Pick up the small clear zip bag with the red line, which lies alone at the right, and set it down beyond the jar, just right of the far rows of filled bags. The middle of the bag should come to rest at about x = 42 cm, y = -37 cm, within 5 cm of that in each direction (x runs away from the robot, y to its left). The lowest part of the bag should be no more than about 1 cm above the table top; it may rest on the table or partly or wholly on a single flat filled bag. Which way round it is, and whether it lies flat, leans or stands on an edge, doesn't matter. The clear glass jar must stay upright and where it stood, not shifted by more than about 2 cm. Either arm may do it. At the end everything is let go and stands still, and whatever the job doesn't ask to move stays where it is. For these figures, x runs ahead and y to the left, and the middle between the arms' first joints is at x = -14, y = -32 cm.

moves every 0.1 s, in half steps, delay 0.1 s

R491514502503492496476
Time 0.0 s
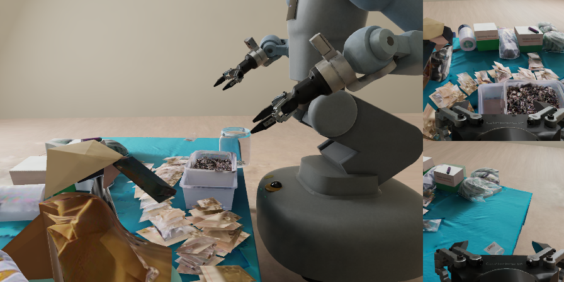C514 R504538613423559474466497594104e650499614 L520542448421559516517496598104e661502473

R483528505505484495476
R472548509506476491482
R466560510509470487495e429486625
R475540512505482493500e452480591
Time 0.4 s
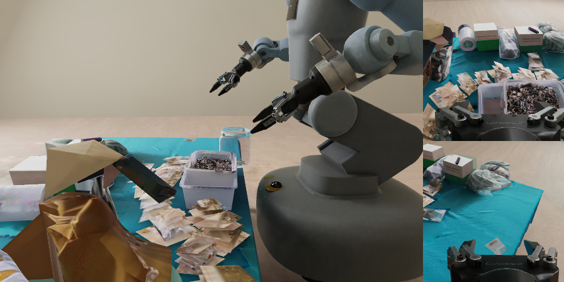C514 R500544613430563466454496588081e644499626 L520542448421559516517496598104e661502473

R478542510505480493500
R473558505507472487500
R475540512506482491500
R476542510505482493500
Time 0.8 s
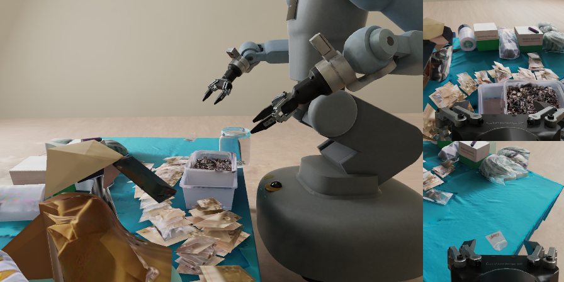C514 R495553615440569459440495580080e630495644 L520542448421559516517496598104e661502473

R471556503508472489500
R476538510507480493500e432478556
R476540508505480493500e429476550
R477554502506474489500
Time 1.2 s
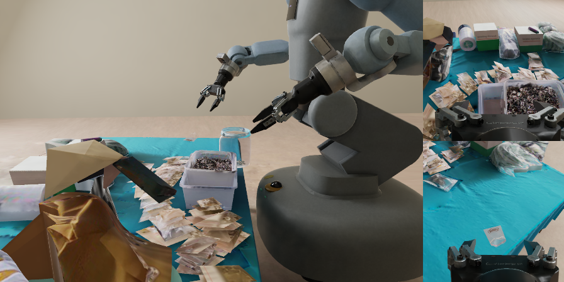C514 R490561615451573453428495569080e617493655 L520542448421559516517496598104e661502473

R477540506506482491500
R481534504505486493500
R484534497505484493500
R484532501505484495500
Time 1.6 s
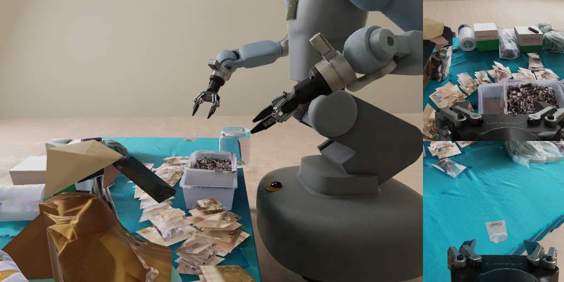C514 R487569615462578450418498558080e604490661 L520542448421559516517496598104e661502473

R486526499503488494500
R490520500503492496500
R490514498502492498500
R494514497502494498500
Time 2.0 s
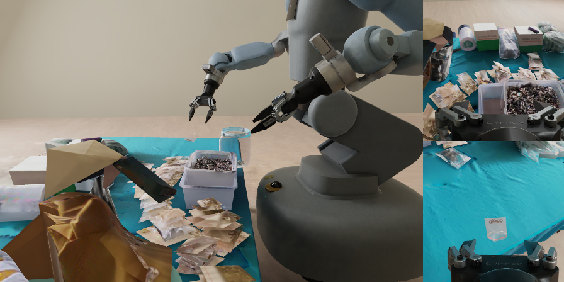C514 R484574614469580449414499551080e595490663 L520542448421559516517496598104e661502473

R494510499502494498500
R496510497501494496500
R494510499500494498500
R494510499502496498500
